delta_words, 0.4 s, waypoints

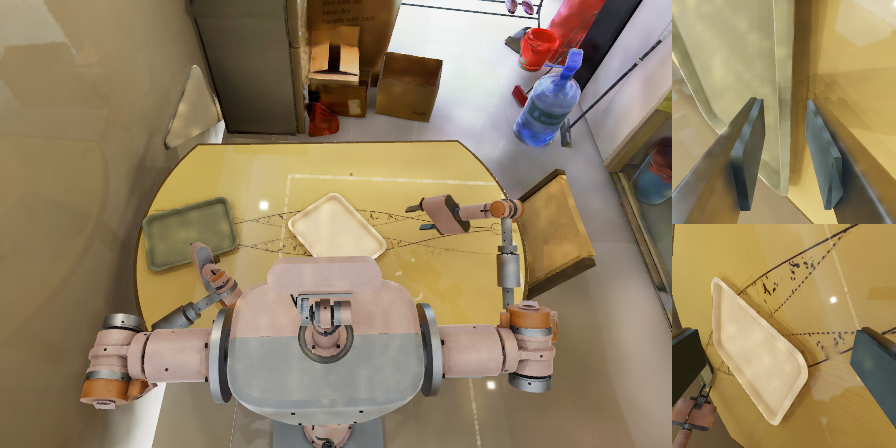R 282 1126 713, -61 72 35, 63 70 -35, 78. L -437 1217 599, -49 69 53, 23 69 -68, 22. Camera 1250, 1 85 52, 100 -2 0

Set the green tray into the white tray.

R left 1 down 3 near 2 tipaway 0 close 1 L left 5 down 9 away 7 tipaway 0 close 1
